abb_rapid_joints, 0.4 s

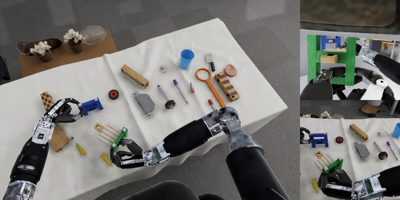R joints -65 -28 89 -99 125 12 20, 323 45 63, 82 57 -8, -57 82 -5, 15, tips 27 23 142, 16 61 140, 2 26 75, -14 30 76, -32 34 79. L joints -65 32 -61 -33 40 -10 -23, 523 116 58, -1 -94 -34, 100 -1 -1, 17, tips -15 27 139, -5 69 135, 6 33 70, 22 35 69, 39 39 69. Camera 125 -7 764, 41 -18 -89, -39 -92 1
T_ROB_R: MoveAbsJ [-64.8,-28.3,89.3,-99.3,125.3,12.4,19.8], vmax, fine, tool0;
T_ROB_R: g_MoveTo 15.3;
T_ROB_R: Set_thumb [27.4,23.2,141.9];
T_ROB_R: Set_index [16.0,60.8,139.9];
T_ROB_R: Set_middle [1.8,26.4,74.6];
T_ROB_R: Set_ring [-14.4,29.7,76.1];
T_ROB_R: Set_little [-31.7,33.5,78.7];
T_ROB_L: MoveAbsJ [-65.2,31.8,-60.5,-32.9,40.3,-9.9,-23.3], vmax, fine, tool0;
T_ROB_L: g_MoveTo 17.3;
T_ROB_L: Set_thumb [-14.8,27.1,139.3];
T_ROB_L: Set_index [-5.0,68.7,135.0];
T_ROB_L: Set_middle [5.7,33.0,69.5];
T_ROB_L: Set_ring [22.1,34.6,68.6];
T_ROB_L: Set_little [38.7,38.8,69.5];

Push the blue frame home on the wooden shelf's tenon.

T_ROB_R: g_MoveTo 0.0;
T_ROB_R: Set_thumb [27.4,23.1,141.9];
T_ROB_R: Set_index [16.0,60.5,139.8];
T_ROB_L: MoveAbsJ [-65.4,38.7,-60.0,-45.2,41.9,-3.6,-21.1], vmax, fine, tool0;
T_ROB_L: g_MoveTo 0.0;
T_ROB_L: Set_thumb [-14.7,27.0,139.3];
